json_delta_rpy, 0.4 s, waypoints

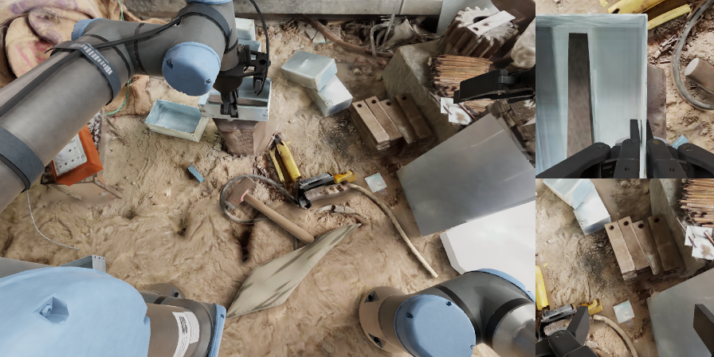R 372 -358 419, 48 2 -88, 1 -100 -1, 87. L 498 105 221, 0 0 -100, -100 6 0, 4. Camera 71 -2 761, 40 2 -92, 1 -100 -2

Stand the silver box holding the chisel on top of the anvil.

{"left": {"position": {"x": 0.9, "y": 0.0, "z": -9.3}, "rotation": {"roll": 0.0, "pitch": 0.2, "yaw": 0.1}, "grip": 0.00}}
